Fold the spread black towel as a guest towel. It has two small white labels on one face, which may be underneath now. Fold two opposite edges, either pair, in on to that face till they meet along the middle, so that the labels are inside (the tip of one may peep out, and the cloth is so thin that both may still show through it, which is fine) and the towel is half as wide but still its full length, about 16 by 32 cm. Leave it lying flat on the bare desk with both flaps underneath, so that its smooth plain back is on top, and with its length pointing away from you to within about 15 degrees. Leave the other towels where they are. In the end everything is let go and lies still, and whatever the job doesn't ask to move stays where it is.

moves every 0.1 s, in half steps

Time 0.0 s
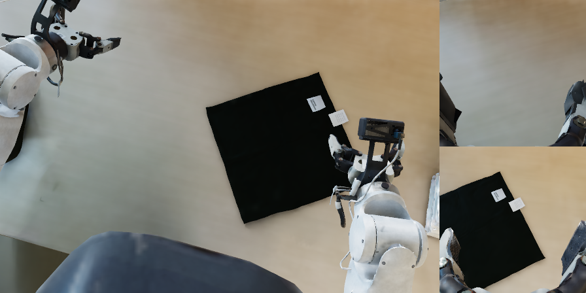C576 R569708308508555583600500490121e556706185 L431704367540556572587502450120e383686248

R500502500500490498460 L525504484500500500460
R500504500497480497460 L553506470500500500460
R506506499497480495460 L571512460498502500460
R508504498499488496460 L547508473498502500460
R506506499499486496467 L545508472500504500467
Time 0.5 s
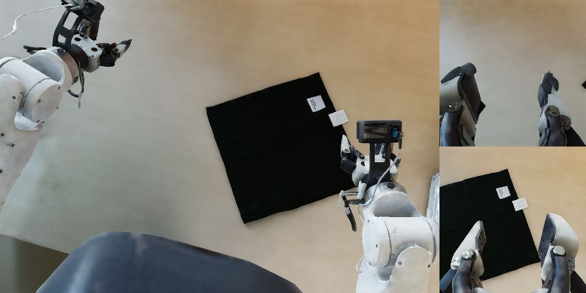C576 R568708308497556583600497505058e561704185 L442705361540556572587503450057e385689246

R502508500497480495481 L552510466500502500481
R506510499497480495494 L568514457498504500494
R506506501499488496500 L545510470
R506508499497486497500 L543510470
R502510500497480497500 L550514465498502502500
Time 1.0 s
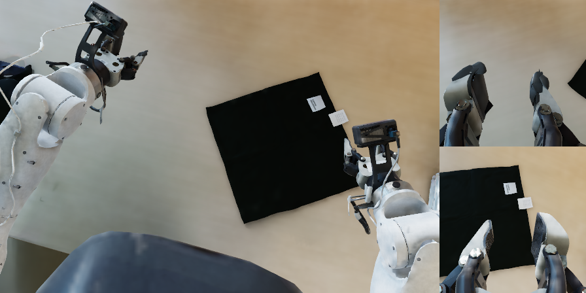C576 R568710308485558580597494522046e567702185 L453707354540557572586503449045e388691243

R508510498497478495500 L568518453496506501500
R508508498499486496500 L545510470
R508508500499486496500 L542510468498504500500
R504514499497480495500 L549514463498504502500
R506514499497476495500 L563520452497508503500
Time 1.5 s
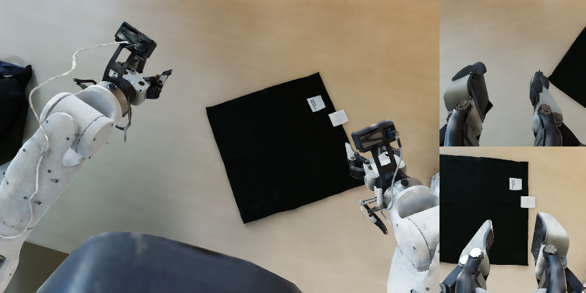C576 R568713307474560575591490539046e573699186 L466711345542559569584504446045e392694241

R503516497497476495500 L561522452497508503500
R505520497497476495500 L559520452497508503500
R503520497497476495500 L557520453496508501500
R503520497497476495500 L557522451497508503500
R503520497497474495500 L557524449497508503500
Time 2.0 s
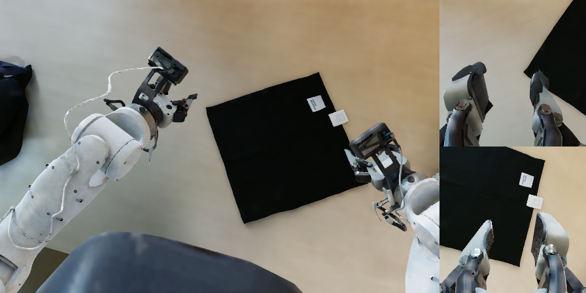C576 R568717306460563566579487559046e581695189 L479716334544562565581505441045e397696239

R503520497497476495500e551462509 L555522451497508503500
R505522497497476495500e557454508 L551524452495508503500
R507528492496474493500 L552526448495510503500
R505524495497476495500 L547524453495510503500
R505524495497476495500e535466521 L547526451495510505500
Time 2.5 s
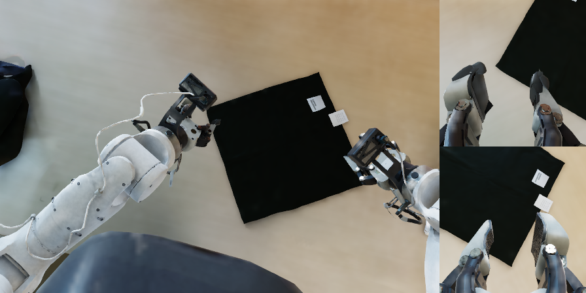C576 R568722305449566555563485576046e590687193 L491721323547565560576505435045e401698238

R507524494496474493500e564430521 L546528449495510505500
R510528492494476491500 L545526451495510503500
R512530489494476491500 L541528454495510505500
R508530490496474493500 L542532450495510505500
R514528491496476491500 L539528453495510505500
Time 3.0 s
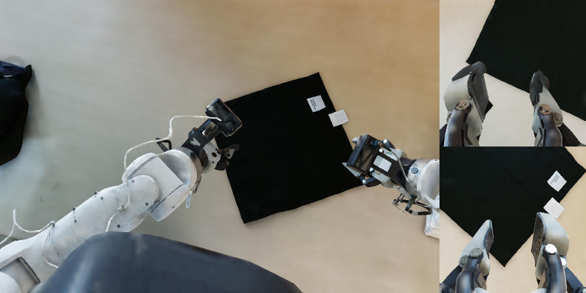C576 R568729303441570541543485589046e603670200 L502728311549569553570505429045e406700237

R514528491496476491500e527430547 L537530453495512505500
R512528491496472493500 L540532448493514508500
R515526493496476493500 L535528454493512506500
R515526495496478491500 L535526454495512505500
R509528492496474493500 L536532449495512507500
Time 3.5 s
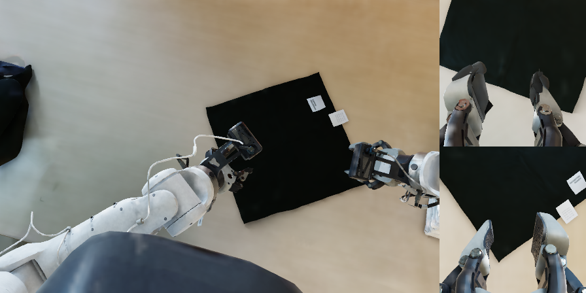C576 R570736300437574525521486597046e606658212 L510735299550574544562505422045e410701236

R509524492498476492500 L533530454495512505500
R512526491498476492500 L533530454493514506500
R508530490497472495500 L534532450493514508500
R506530490497478495500 L531528454495512505500
R509528492496478493500e482484549 L527530455495514505500
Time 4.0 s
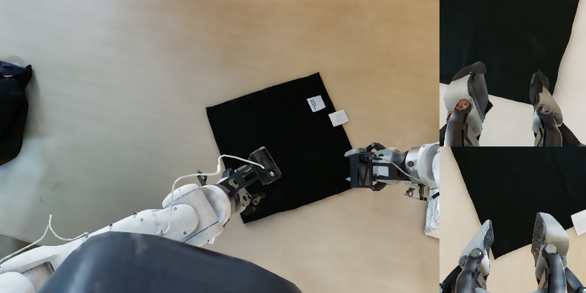C576 R571743298437577509498487599046e602657222 L518743288550579535553504415045e414702235

R509532486496472493500e477482556 L528534449493516508500
R512528489496476493500 L527528455493512508500
R514526481496478493500 L523526456493514508500
R515526474496478493500 L519524457493516508500
R513524473497480495500 L518524459493516508500
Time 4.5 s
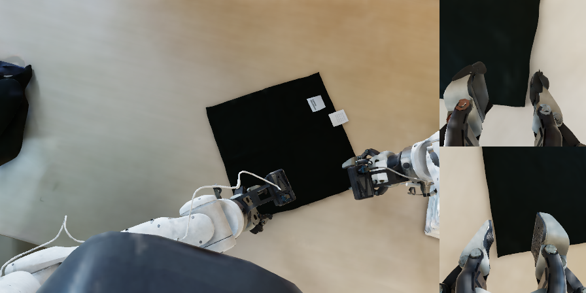C576 R573749293441581494476490597046e598655231 L524750276549584524541502409045e419702235

R509516484499486496500 L513516475495510505500
R508518488500492498500 L507518484497506503500
R506522490500494498500e491500514 L504520489498506502500
R505524487e490500512 L504520491498506502500
R506518489 L505516493
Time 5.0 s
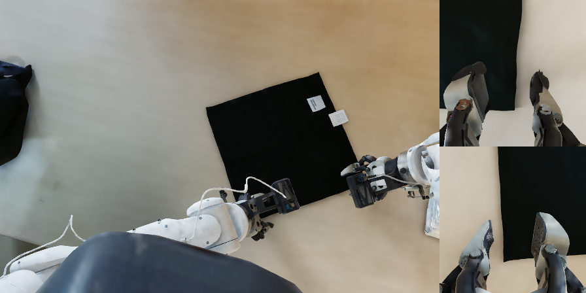C576 R574754290443581490470491595046e596655234 L525755273548586519536500407045e420702236

R507514492500498498500 L503514495498502502500
R505514493500496498500 L503514493498504502500
R504516491 L503512493
R504516491498498500500 L503514493
R503512493 L503510495500502500500
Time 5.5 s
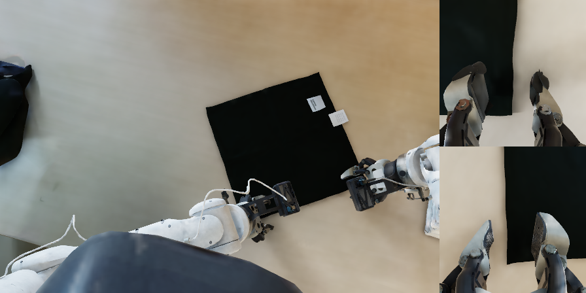C576 R575757288443582489468491594046e595657235 L525758272547587517534500406045e421702236

R503506495 L502504498
hold
hold
hold
R502506498500498498460 L502504498500502500460
R502510500500498500460 L502508500500502500460
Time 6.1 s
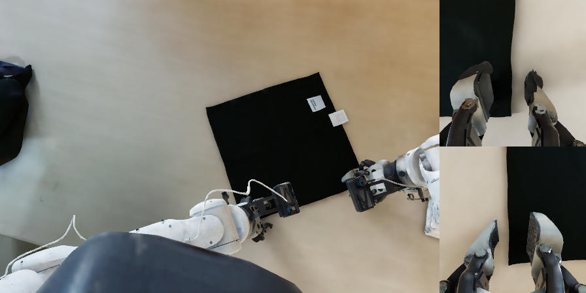C576 R575758288444582488467491594024e594657235 L526758271547587517533500406023e421702236

R500508500500500500467 L502506500500500500467
R502504498500500498487 L500504500500500500487
R502502500500500498492 L498502498498500500492
R502502500500500500492 L498502498500500500492
R502502500500500500492 L498502500500500500492
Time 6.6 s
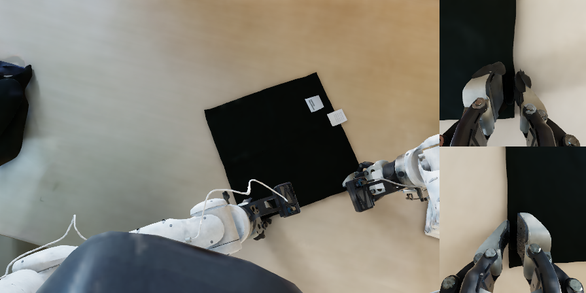C576 R575758288443582488467491594009e595657235 L526759271548586516533500406009e421702236

hold
R479470480489514498492 L474470493492512502492
R455440463479528498492 L452440488484526499492
R442414457480530500492 L438420495482530500492
R438406460480530502492 L434414500484530499492
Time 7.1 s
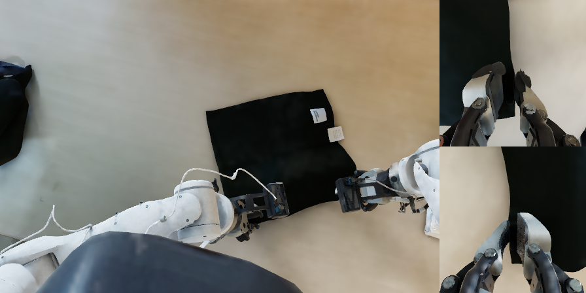C576 R566748281442581487485506599009e602649226 L517748267548587496515487402009e413700241

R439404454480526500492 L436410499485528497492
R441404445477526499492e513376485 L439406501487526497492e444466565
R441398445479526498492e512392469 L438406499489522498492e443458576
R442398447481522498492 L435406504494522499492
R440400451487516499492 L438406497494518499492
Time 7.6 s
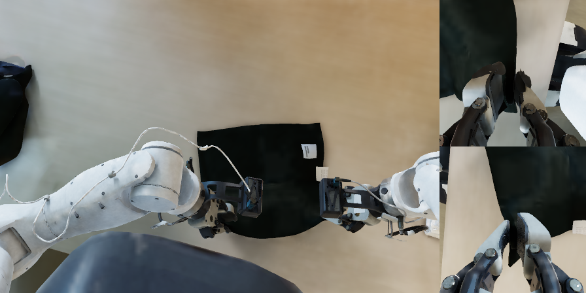C576 R551725268440579485508524597009e606624219 L501725263546584472493472404009e400691254

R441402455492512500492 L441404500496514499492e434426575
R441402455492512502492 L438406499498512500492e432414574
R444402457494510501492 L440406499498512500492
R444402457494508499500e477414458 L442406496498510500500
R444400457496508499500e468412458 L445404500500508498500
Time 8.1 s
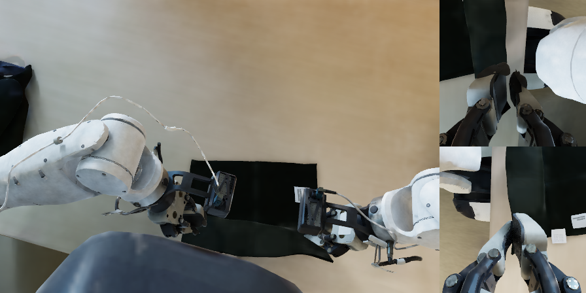C576 R536701257438577485518532593000e603606209 L486701260543582462482466408000e386674267

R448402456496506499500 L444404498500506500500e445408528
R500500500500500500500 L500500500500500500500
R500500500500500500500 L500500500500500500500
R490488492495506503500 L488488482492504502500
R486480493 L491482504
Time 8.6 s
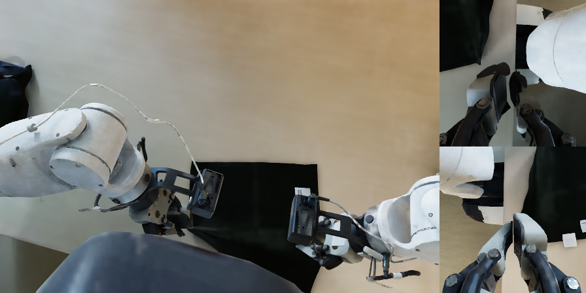C576 R532693253437576485519534592000e600599205 L481694259542581459480464409000e381665270

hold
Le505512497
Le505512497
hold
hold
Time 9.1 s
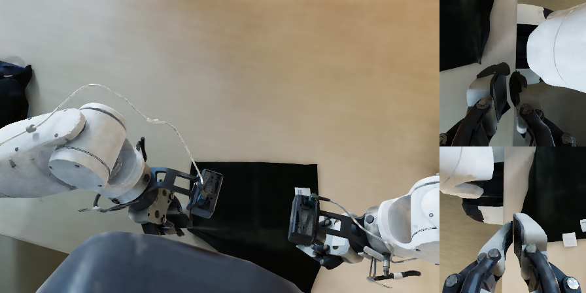C576 R532693253437577485520534592000e600599205 L481694259542581459481464409000e381666270

hold
R505526515511496494540 L504526511510496500540
R510552528520490490540 L509554523519492502540
R505550525519490492536 L507554515515494503536e487488499
R504552530517492492517 L507554515515494501517e486480503
R508556537521492491505 L504560528519492502505
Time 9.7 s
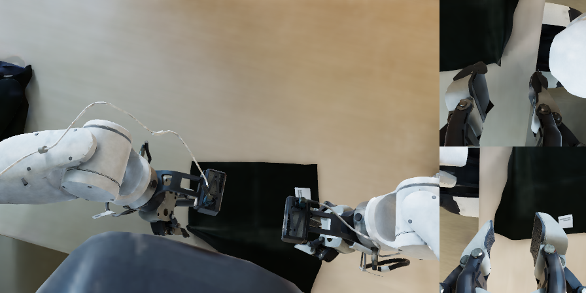C576 R535705260446584494515517597044e603606210 L484705266544586476487479403044e379665269

R510558537519492492500 L505562523517494504500
R508558537517492492500 L507560525515494503500
R509560541517492492500 L510560528513494501500e503498503
R511560541517492492500 L507562531513492503500e503498505
R511560543515494493500 L504562538513494505500
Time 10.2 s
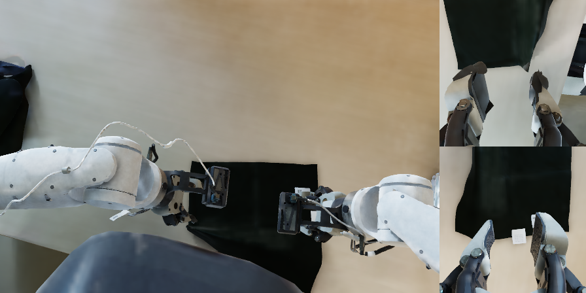C576 R538720270452588505509500600044e603613218 L486720274544590492493494400044e380666269

R512558545513494493500e496538538 L508560537511494502500
R512558545513494493500e496540538 L510562537511494502500
R510558547511496494500 L508562537509496502500
R510556547509496494500 L510560537507496503500
R512556548509496496500 L509558541507496503500
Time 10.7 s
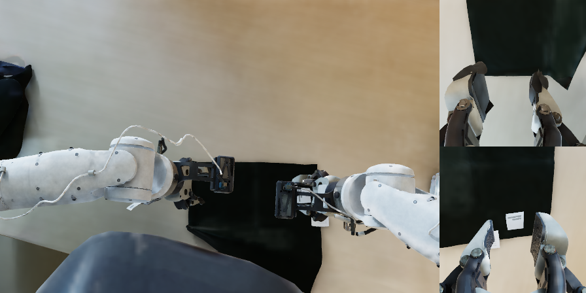C576 R541734282457589512504488599044e601621229 L488734285543590503498504400044e384671269

R512556548507496496500 L509556541506498501500
R512556548505496497500 L507558543
R511554553 L507558543502498502500
R511550553e481546535 L508552547
R509542549e482544529 L505544544
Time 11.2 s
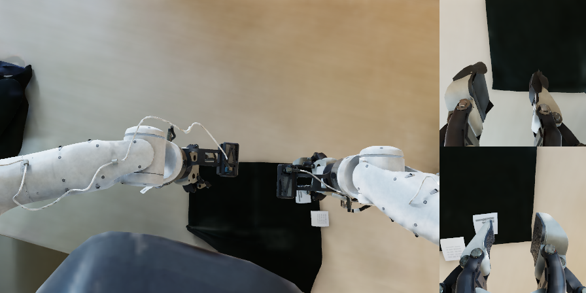C576 R544747294458590514502485599044e595630239 L491747296543590506498507400044e390674270

R503532542502500500500 L503536540
R503524532 L503526532
R501524522 L500524520
R501524516 L499524515
R498522511 L498522509
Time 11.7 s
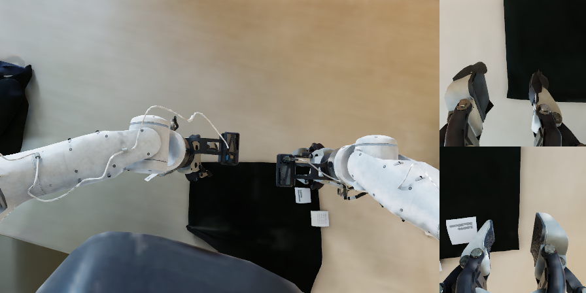C576 R544753300458590515502485599044e592636243 L491753303543590506499507400044e393676271

R500516510 L499520506
R498514509 L499518504
R500514508 L499516504
R498514509 L499516504
R500514510 L499518504
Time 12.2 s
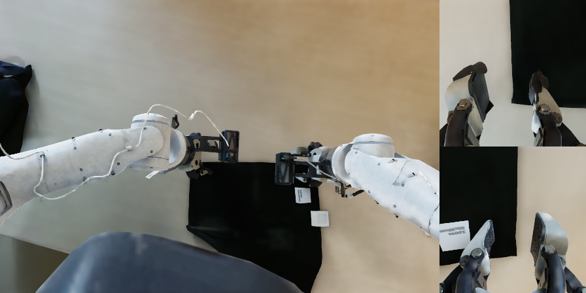C576 R544757302458590515502485599044e590639245 L491756305543590506499508400044e395676271

R499508506 L498512500
R499502504 L498508498
L499504496
L499504496
L499504496
L499504496
hold
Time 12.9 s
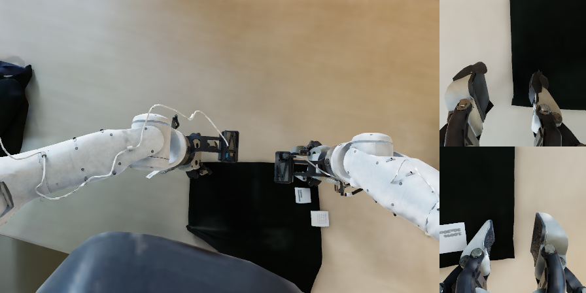C576 R544757303458590515502484599044e589640245 L491757305543590506499507400044e395677271

hold
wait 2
R504504499500498500460 L503504497500498500460
R508506500500498500460 L509506494500496500460
R512508499500498498468 L509506494500496500468
R508504498500498498488 L505504497500498500488
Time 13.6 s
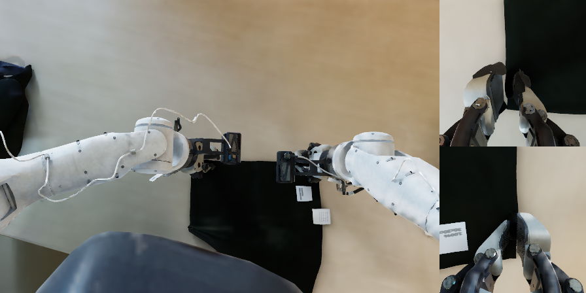C576 R545758303458590515500484599008e589641246 L493758304543590507501507400007e396678270

R503502497500500500493 L500502500500498502493
R502502498500500500493 L498500500500500502493
R502502498500500500493 L500500500500500500493
R503502497
R503502497
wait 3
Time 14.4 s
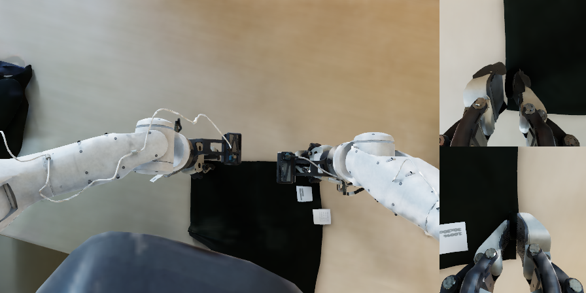C576 R545758303458590515500484599008e589640245 L493758304542590507501507400007e396677271

R498468517506504499493 L497466525508504498493
R493434536512510497493 L494432550518510498493
R491412551516512499493 L492412569522512497493
R491408553518510500493 L492410567522510497493
R490408549516510501493e521468475 L492410565520508498493
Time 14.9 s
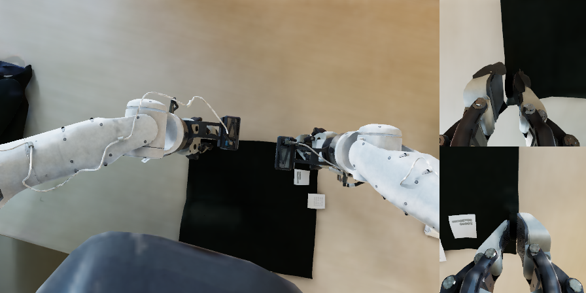C576 R544743312461588527507474596008e592632242 L492742315545588516493521402007e392671274

R490408549516510499493e519472475 L491410563518510498493
R490408549514508499493 L490410566518508498493
R490406547512508499493 L490408566518506498493
R492404547512508499493 L491406561516506499493
R492404547512506499493 L491406561514506499493e499474515
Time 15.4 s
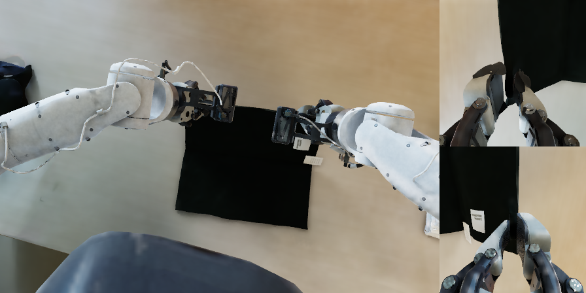C576 R542721323465585539514464592008e595624238 L490720329548585523486534407007e390662278

R492402547512506499493e504478489 L491402563514506499493e503474516
R492398547510506498493e502482491 L492398567512504499493
R490396547510506500493 L490396568512504499493
R490394549510506500493 L490396568514504499493
R492396547510504500493 L491396563512502499493
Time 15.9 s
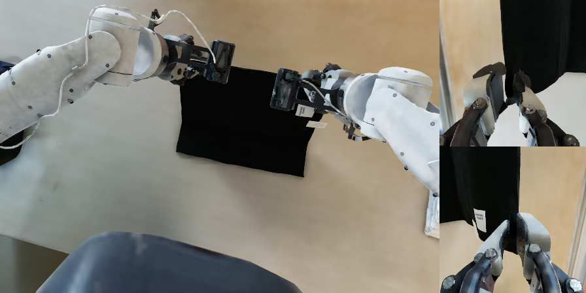C576 R540697333467582547519457588008e594618237 L488696343550582528481542411007e391654283

R492394547510504498493 L491394561510502500493
R496394546506504499493 L491392561508502498493
R494390546506504499493e484480510 L489392562508500498493
R498430531506502499493e493496506 L492432541506498499493e507454515
R499472513 L494474520e499472506
